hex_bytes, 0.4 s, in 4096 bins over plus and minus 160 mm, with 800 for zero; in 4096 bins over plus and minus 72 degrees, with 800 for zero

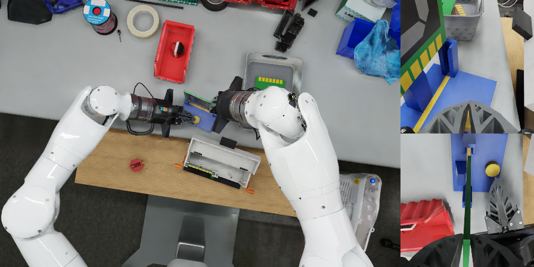R 34 808 129, -46 87 20, -41 0 -91, 4. L -23 953 103, 82 57 -6, -7 0 -100, 0. Camera 1004, 0 100 6, 100 0 0

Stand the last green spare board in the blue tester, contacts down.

83F807807800800800FFF8017FE7FB800800800FFF
